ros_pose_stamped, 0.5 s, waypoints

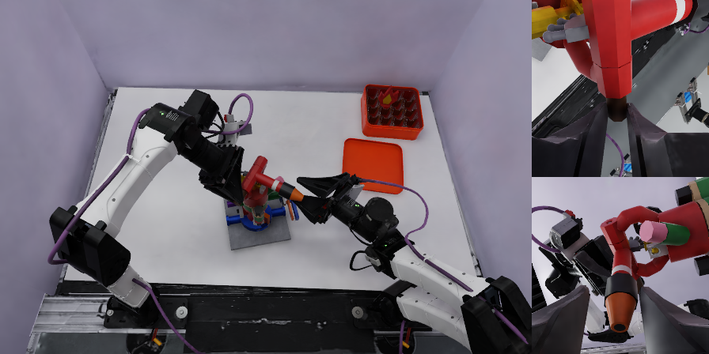R 232 -67 242, 65 76 0, -28 24 -93, 45. L 208 75 256, -10 -63 -77, -39 -69 61, 17. Camera -166 15 965, 51 0 -86, 0 -100 0
right_pose: {position: {x: 0.2322, y: -0.0667, z: 0.2423}, orientation: {x: -0.603, y: 0.368, z: -0.117, w: 0.698}}
right_gripper: {position: 0.0447}
left_pose: {position: {x: 0.2076, y: 0.0750, z: 0.2559}, orientation: {x: 0.918, y: -0.206, z: 0.022, w: 0.338}}
left_gripper: {position: 0.0165}

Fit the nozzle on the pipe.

right_pose: {position: {x: 0.2046, y: -0.0849, z: 0.2471}, orientation: {x: -0.623, y: 0.305, z: -0.127, w: 0.709}}
right_gripper: {position: 0.0464}
left_pose: {position: {x: 0.1971, y: 0.0711, z: 0.2569}, orientation: {x: 0.909, y: -0.221, z: 0.008, w: 0.353}}
left_gripper: {position: 0.0000}
